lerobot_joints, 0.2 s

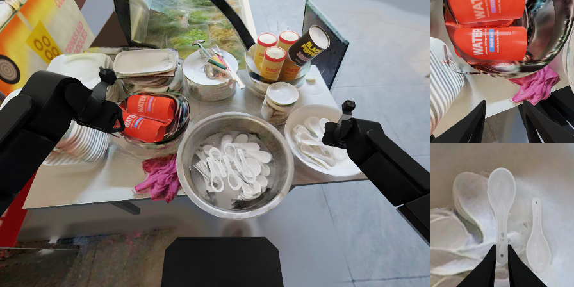R joints -16 35 28 -81 -44 -32 55, 562 -359 75, 41 -10 -91, -25 -97 -1, 14. L joints 20 -44 -24 105 47 10 -88, 518 300 222, 24 -8 -97, -31 -95 0, 45. Torso joints 0. Base. Camera 220 28 638, 50 0 -87, 0 -100 -1
{"right_j1.pos": -15.6, "right_j2.pos": 34.8, "right_j3.pos": 28.4, "right_j4.pos": -81.5, "right_j5.pos": -43.9, "right_j6.pos": -31.8, "right_j7.pos": 55.1, "right_grip.pos": 14, "left_j1.pos": 20.2, "left_j2.pos": -44.0, "left_j3.pos": -24.4, "left_j4.pos": 105.0, "left_j5.pos": 46.7, "left_j6.pos": 10.0, "left_j7.pos": -88.3, "left_grip.pos": 45, "t1.pos": 0.0, "forward.pos": 0.0, "left.pos": 0.0, "turn_left.pos": 0.0}

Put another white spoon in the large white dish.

{"right_j1.pos": -15.9, "right_j2.pos": 32.8, "right_j3.pos": 28.0, "right_j4.pos": -77.6, "right_j5.pos": -42.9, "right_j6.pos": -29.5, "right_j7.pos": 53.7, "right_grip.pos": 1, "left_j1.pos": 22.2, "left_j2.pos": -40.8, "left_j3.pos": -30.2, "left_j4.pos": 106.2, "left_j5.pos": 42.9, "left_j6.pos": 14.9, "left_j7.pos": -89.3, "left_grip.pos": 45, "t1.pos": 0.0, "forward.pos": 0.0, "left.pos": 0.0, "turn_left.pos": 0.0}
